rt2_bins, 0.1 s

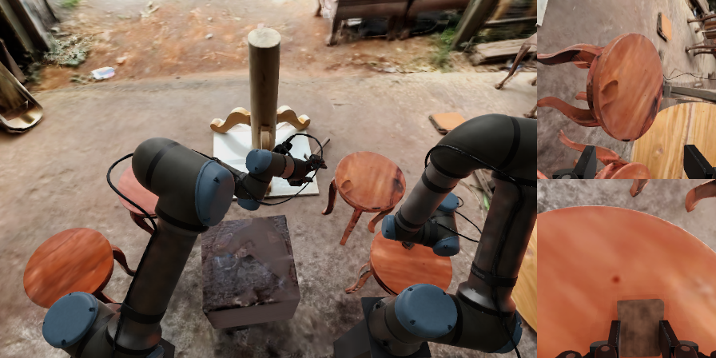R 327 -599 461, 0 0 -100, 60 -80 0, 34. L 520 -237 659, 30 -73 -62, 24 -57 79, 73. Camera -161 -12 1646, 55 -4 -83, -3 -100 3

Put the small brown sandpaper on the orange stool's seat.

0 128 128 128 128 128 128 179 128 128 128 128 128 128 44
